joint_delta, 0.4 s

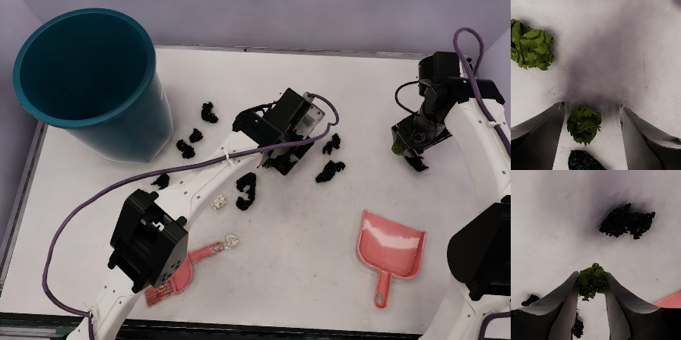R joints 0 131 115 -64 16 58, 469 -332 68, 16 -27 -95, -87 -49 0, 24. L joints -39 146 129 -46 2 3, 450 -45 19, 33 -29 -90, -65 -76 0, 57. Camera 147 2 763, 34 1 -94, 4 -100 1

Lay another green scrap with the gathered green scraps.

R500500500500500500496 L502481560427500498508
